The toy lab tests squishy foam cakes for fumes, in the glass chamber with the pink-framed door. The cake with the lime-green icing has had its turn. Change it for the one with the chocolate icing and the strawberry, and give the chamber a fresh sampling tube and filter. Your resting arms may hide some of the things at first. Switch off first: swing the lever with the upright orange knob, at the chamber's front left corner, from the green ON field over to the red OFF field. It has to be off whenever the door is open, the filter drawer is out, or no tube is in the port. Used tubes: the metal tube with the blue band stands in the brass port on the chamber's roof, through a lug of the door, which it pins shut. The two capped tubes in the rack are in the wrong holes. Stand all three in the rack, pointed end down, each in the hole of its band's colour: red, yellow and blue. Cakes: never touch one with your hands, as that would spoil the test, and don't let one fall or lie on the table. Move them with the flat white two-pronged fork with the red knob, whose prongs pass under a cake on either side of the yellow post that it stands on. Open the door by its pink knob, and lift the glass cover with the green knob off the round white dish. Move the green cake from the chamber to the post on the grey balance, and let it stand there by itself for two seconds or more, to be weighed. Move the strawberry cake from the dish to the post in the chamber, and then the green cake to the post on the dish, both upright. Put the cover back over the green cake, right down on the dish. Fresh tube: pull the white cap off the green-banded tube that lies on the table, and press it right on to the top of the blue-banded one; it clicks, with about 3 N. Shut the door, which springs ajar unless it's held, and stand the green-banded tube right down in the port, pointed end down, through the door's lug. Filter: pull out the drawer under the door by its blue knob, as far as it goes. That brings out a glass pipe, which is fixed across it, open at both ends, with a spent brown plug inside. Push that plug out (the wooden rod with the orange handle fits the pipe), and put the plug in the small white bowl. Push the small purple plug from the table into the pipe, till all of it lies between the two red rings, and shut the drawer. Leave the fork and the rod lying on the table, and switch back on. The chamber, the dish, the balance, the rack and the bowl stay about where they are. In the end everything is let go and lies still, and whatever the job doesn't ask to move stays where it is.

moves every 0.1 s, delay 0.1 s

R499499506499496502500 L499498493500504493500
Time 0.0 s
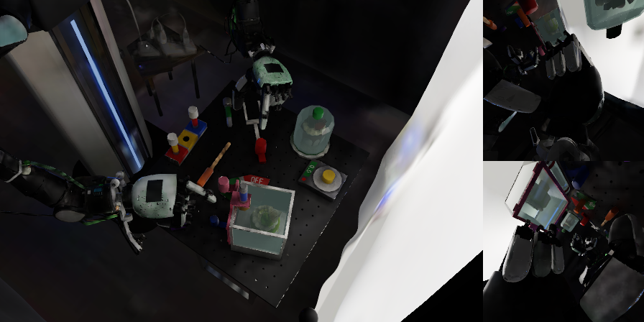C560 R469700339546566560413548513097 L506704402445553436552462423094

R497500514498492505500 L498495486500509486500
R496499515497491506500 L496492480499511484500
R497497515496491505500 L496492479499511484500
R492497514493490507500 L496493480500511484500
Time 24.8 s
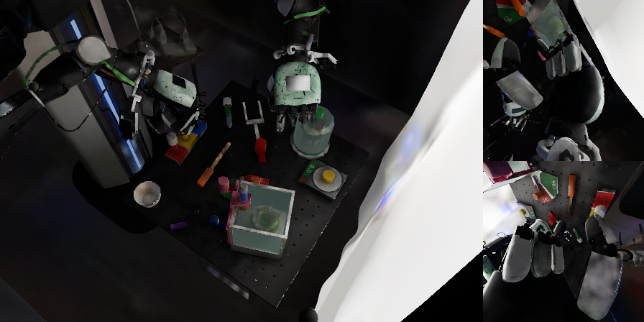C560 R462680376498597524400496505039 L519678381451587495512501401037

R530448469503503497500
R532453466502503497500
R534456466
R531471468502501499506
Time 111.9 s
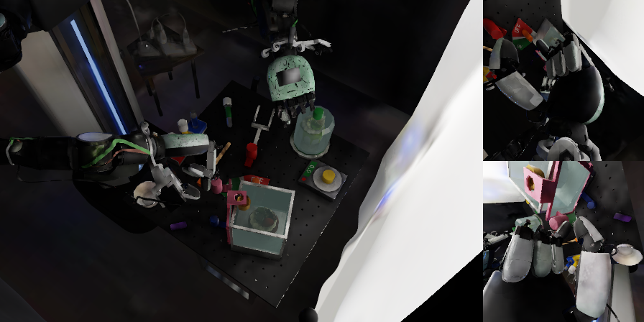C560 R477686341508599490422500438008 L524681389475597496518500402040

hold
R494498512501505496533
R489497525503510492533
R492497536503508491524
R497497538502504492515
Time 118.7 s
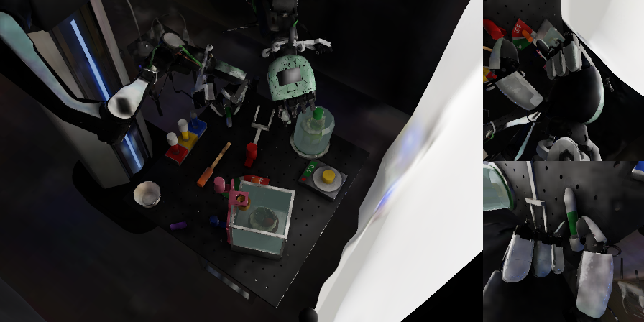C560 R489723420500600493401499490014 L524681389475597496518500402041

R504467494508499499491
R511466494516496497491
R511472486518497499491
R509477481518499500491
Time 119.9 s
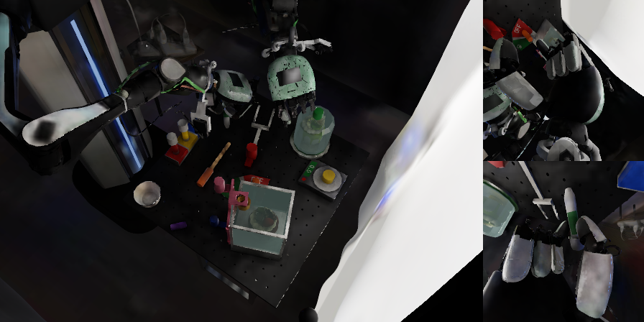C560 R489707411489580559401495487014 L524681389475597496518500402041

R506485482517501499491
R506485482518500499491
R505486483518499499491
R505487482517499499491
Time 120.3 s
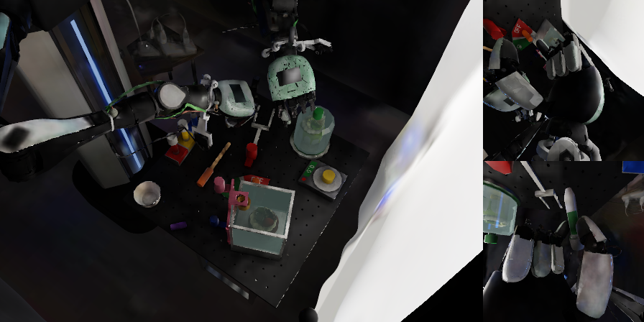C560 R490702406489561579401498488014 L524681389475597496518500402041

R504487484516499499491 L490490507500500500508
R504488486514498500491 L480481513500500500508
R503491490511498500491 L479478514499500499507
R502493489508497499491 L480478515499500499505
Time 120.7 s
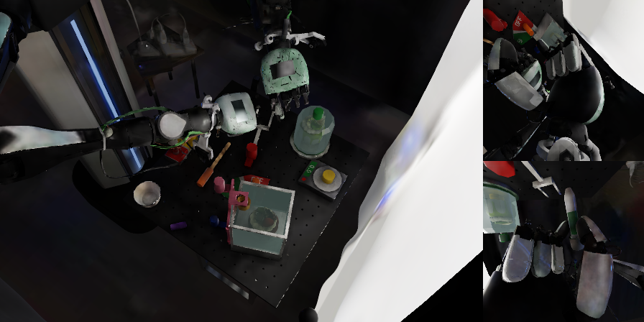C560 R491697401488540591401499488014 L519677392474597496518501402043

R502490491511497501491 L479477517500500499505
R502491492511497501491 L480479516
R502492491510497500491 L478480515
R501491492512497501491 L474480515
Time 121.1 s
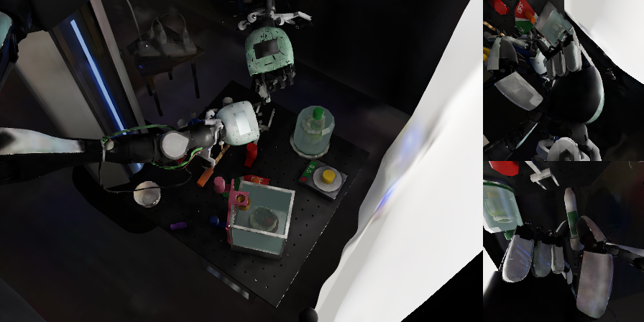C560 R491694397486524596401498486014 L511669397475597496518500402044

R501492494511497501491 L476482513
R502496497505497500491 L475497503
R501499503 L474510496
R500499506499497499491 L474515494
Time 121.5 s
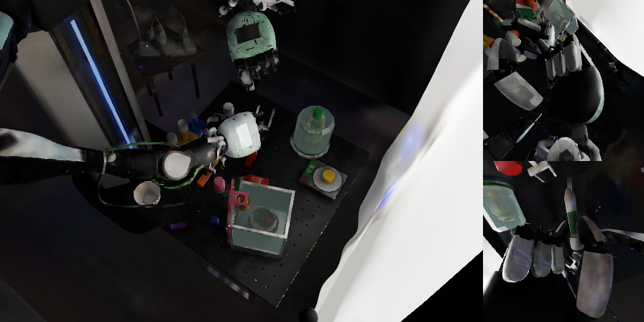C560 R491692392485512598401497485014 L501664400474597494519499402044

R499498507 L480516493
R499498507 L486514492
R500498506 L490513494
R500498505 L492510495
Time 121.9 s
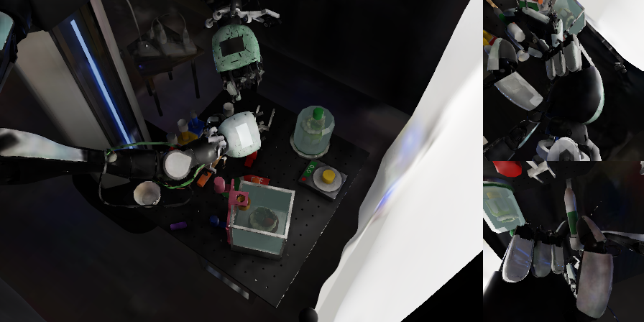C560 R491693393484513598401497484014 L495670398475597495519500402044

R500499503 L493508495
L494507496
L494507496
L494506496
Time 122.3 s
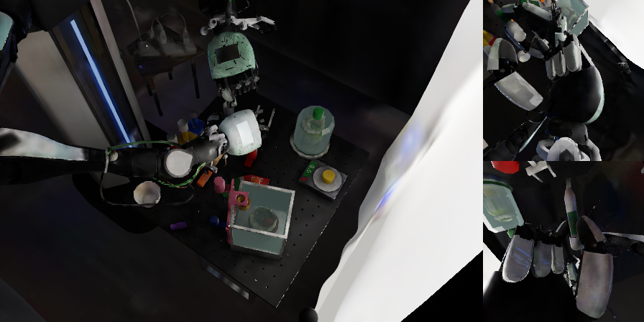C560 R491692393483513598401498483014 L493673396475597495519500402044

L494506496
L495505497
L497503499
L498501500
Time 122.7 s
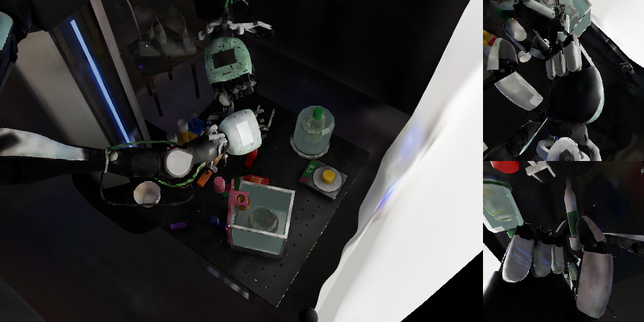C560 R491692394483513598401498483014 L491674395475597495519500402044

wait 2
L500508499
L500513498
L500515499
L501513500
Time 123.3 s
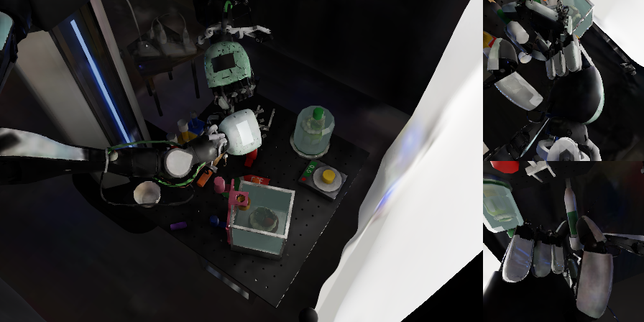C560 R491692394483513598401498483014 L491677394475597495518500402044

L500510500
L500508500
L501508500
L501508500
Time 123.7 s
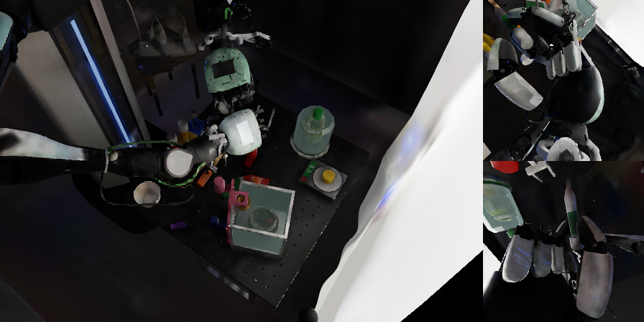C560 R491692394483513598401498483014 L491681394475597495518500402044

L501509500
L500506500
L501503501500500500460
L501500500500500500460
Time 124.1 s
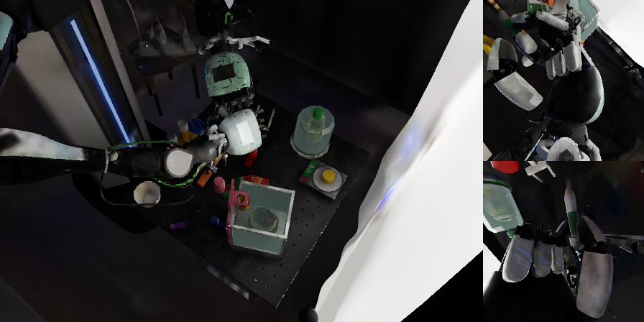C560 R491692394483513598401498483014 L491684394475597496518500402040

L500500500500500500467
L501500501500500500482
L501500501500499500482
L501500500500500500482
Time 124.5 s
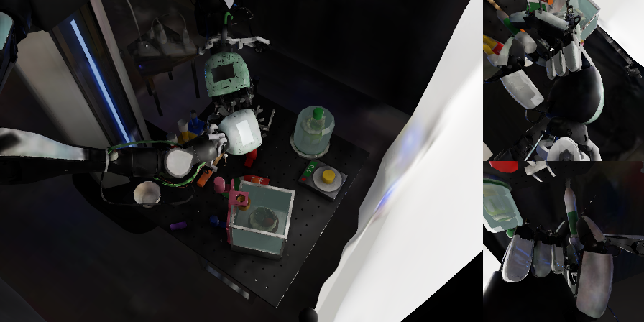C560 R491692394483513598402498483014 L490683394475597495518500402022

hold
hold
hold
hold
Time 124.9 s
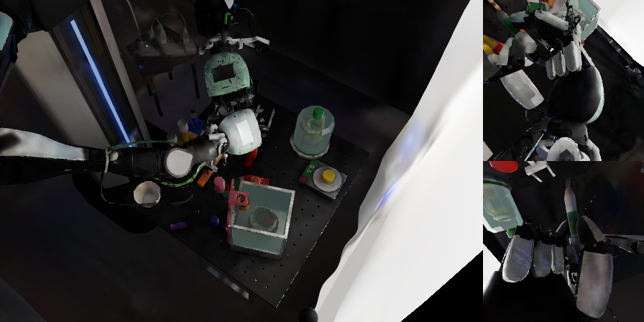C560 R491692394483513598402498483014 L490683394475597495517500402022

L500496500
L500492500
L501487500
L500484499
R500502499 L500478499
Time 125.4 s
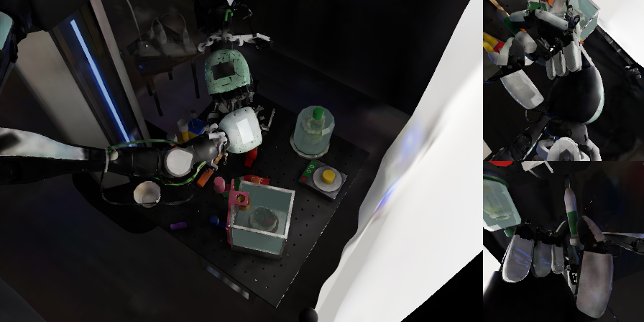C560 R491690395482511598402499482014 L490681394474597497518501402022

R499505498 L500473498
R499508497497501500491 L501478495
R500502499 L500489496
R501494501
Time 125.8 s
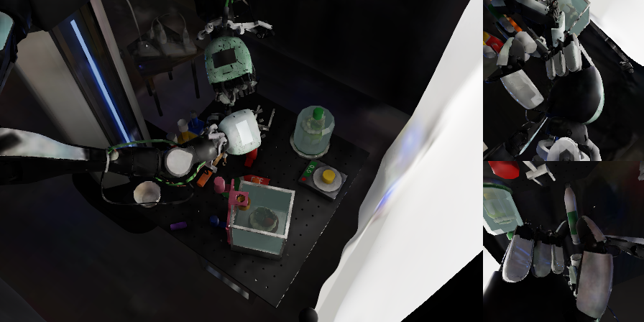C560 R491694394483515597402498483014 L491673394476597495518499402022

R501494502
R500496502 L498500499
R500498501 L498500499
hold
